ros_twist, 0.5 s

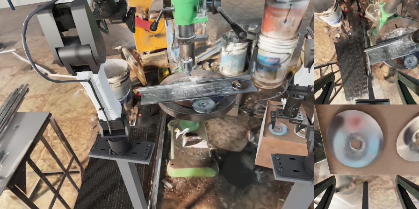R 417 -350 282, -2 2 -100, -13 -99 -1, 98. L 273 321 833, 48 -1 -88, 0 -100 1, 98. Camera -413 4 1065, 75 24 -61, 22 -97 -11

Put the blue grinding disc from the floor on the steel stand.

right_twist: {linear: {x: 0.000, y: -0.001, z: 0.000}, angular: {x: 0.00, y: 0.00, z: 0.00}}
right_gripper: {position: 0.098}
left_twist: {linear: {x: 0.000, y: 0.000, z: 0.000}, angular: {x: 0.00, y: 0.00, z: 0.00}}
left_gripper: {position: 0.098}
